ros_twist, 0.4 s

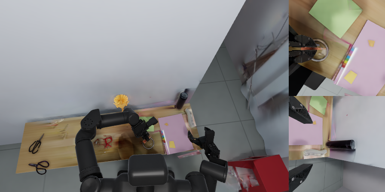R 373 -332 218, 79 22 -57, 26 -97 -1, 108. L 319 1 66, -12 -22 -97, -76 -61 23, 9. Camera 52 -4 1353, 44 3 -90, 4 -100 -1

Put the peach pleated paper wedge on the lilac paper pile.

right_twist: {linear: {x: 0.000, y: 0.000, z: 0.000}, angular: {x: 0.00, y: 0.00, z: 0.00}}
right_gripper: {position: 0.108}
left_twist: {linear: {x: 0.075, y: -0.219, z: -0.002}, angular: {x: -0.18, y: 0.23, z: 1.05}}
left_gripper: {position: 0.005}
